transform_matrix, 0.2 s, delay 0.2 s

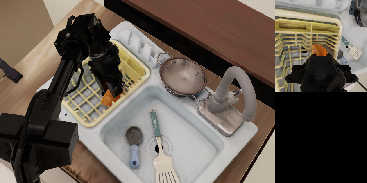R 318 106 86, -16 -40 -90, -7 -91 41, 26. Camera 82 -127 746, 36 25 -90, 57 -82 0
matrix: 0.984 -0.067 -0.163 0.318 -0.127 -0.909 -0.396 0.106 -0.122 0.410 -0.904 0.086; gripper: 0.026

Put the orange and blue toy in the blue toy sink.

matrix: 0.986 -0.057 -0.155 0.319 -0.110 -0.926 -0.361 0.101 -0.123 0.373 -0.919 0.140; gripper: 0.000
